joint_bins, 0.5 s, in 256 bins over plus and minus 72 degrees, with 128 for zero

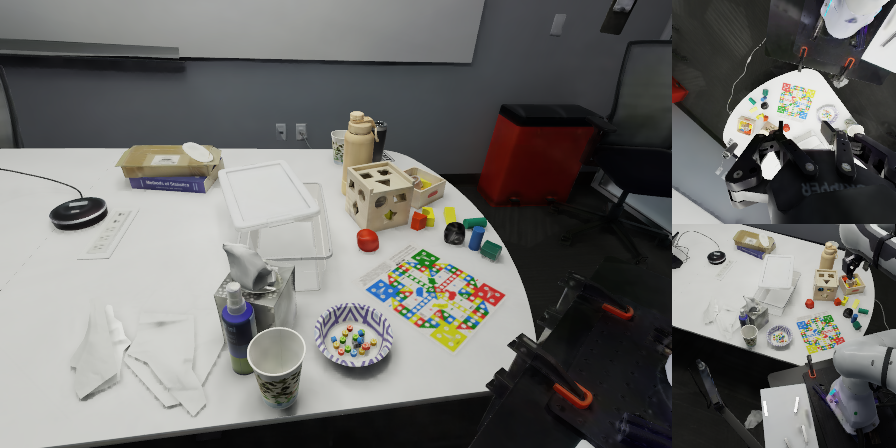R joints -1 -55 -6 -151 -13 103 -16, 294 -79 558, 9 -14 -99, -22 96 -16, 65. Camera 167 515 590, 58 -59 -56, -70 -72 4

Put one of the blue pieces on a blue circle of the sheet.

130 155 135 118 135 162 151 55
